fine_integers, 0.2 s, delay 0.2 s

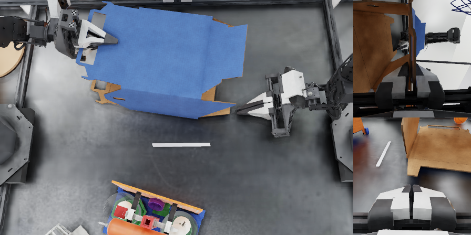R 86 -154 17, -2 92 -40, 100 2 0, 0. L 220 158 133, -7 -99 -14, -1 -14 99, 2. Camera -173 -7 781, 30 2 -95, 0 -100 -2
8638,-15418,1726,-14817,-15187,-9726,0,22004,15783,13271,17152,-593,-566,219

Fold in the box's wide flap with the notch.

8648,-13075,1414,-14789,-15177,-9718,0,22027,15780,13281,17149,-585,-562,0
